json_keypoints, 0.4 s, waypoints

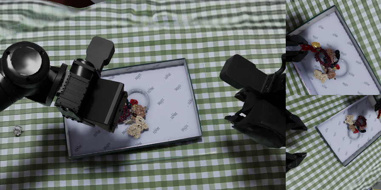R 349 -197 145, 17 30 -94, 87 -50 0, 50. L 366 133 96, 2 -2 -100, -40 -92 1, 15. Camera 158 27 904, 30 -2 -95, -6 -100 0
{"right": {"points": [328.8, -232.7, 257.8, 319.1, -179.4, 145.1, 379.9, -214.6, 145.1]}, "left": {"points": [364.2, 135.0, 216.1, 359.3, 117.2, 96.3, 373.4, 149.1, 96.0]}}

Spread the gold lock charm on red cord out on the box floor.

{"right": {"points": [328.2, -231.6, 257.6, 318.7, -178.0, 145.1, 378.9, -212.9, 144.9]}, "left": {"points": [407.4, 171.2, 190.2, 406.0, 161.2, 70.2, 413.9, 179.6, 70.3]}}
